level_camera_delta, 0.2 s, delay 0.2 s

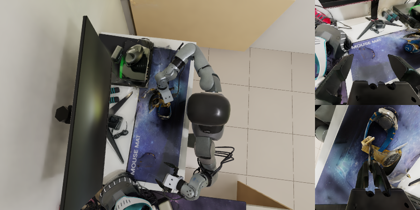R 38 995 233, 12 94 -32, -94 1 -34, 7. L 18 892 -159, -72 57 40, 47 -1 88, 82. Camera 1058, 0 98 18, 100 0 0

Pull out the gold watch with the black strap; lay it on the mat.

R498475500499500500493
